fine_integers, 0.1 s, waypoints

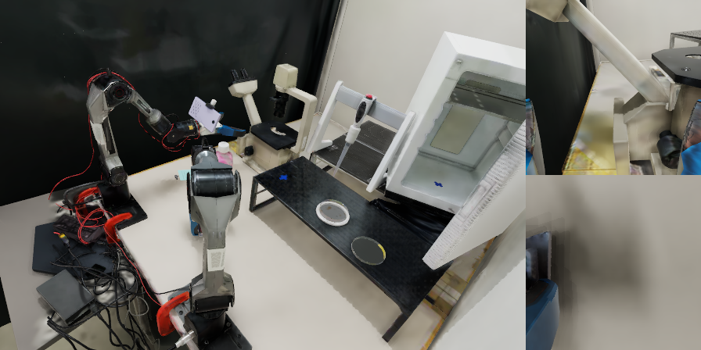R 154 -13 99, 7 12 -99, 91 -40 2, 28. L 511 297 242, 99 2 -11, 2 -100 -9, 139. Camera -225 -589 855, 59 54 -60, 73 -67 12
15403,-1278,9928,-25740,-16783,-1911,2798,51075,29699,24162,-22783,746,-20481,13860

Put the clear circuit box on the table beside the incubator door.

15471,-721,9075,-25531,-16824,-1886,6178,51080,29709,24206,-22771,740,-20491,13860
